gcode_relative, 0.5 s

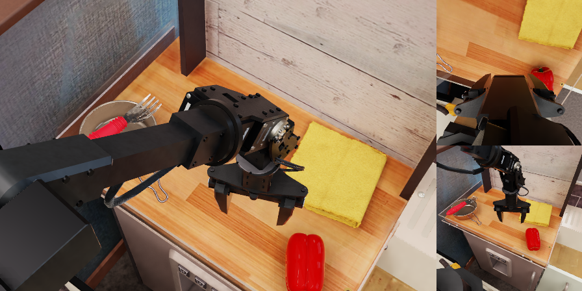R 253 -19 84, 1 -1 -100, 39 -92 1, 52. Camera 19 -147 614, 43 33 -84, 60 -80 0

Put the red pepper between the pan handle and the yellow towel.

G91 G1 X1.3 Y-37.8 Z-7.4 A0.0 B0.2 C4.6 S52.8
